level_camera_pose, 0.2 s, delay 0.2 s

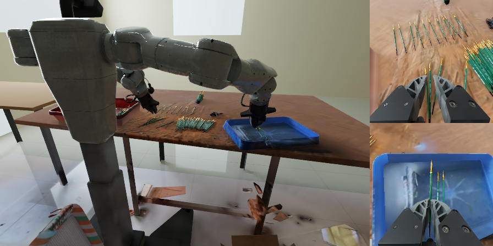R 339 361 776, 18 92 36, 98 -17 -5, 4. L -181 367 980, 26 85 46, 88 -1 -48, 14. Camera 416, 0 40 91, 100 0 0
R585590444518592536598483495004 L455592495526585546588499452014

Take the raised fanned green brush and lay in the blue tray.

R587599443518591537598483494000 L455595495525585546588500452014
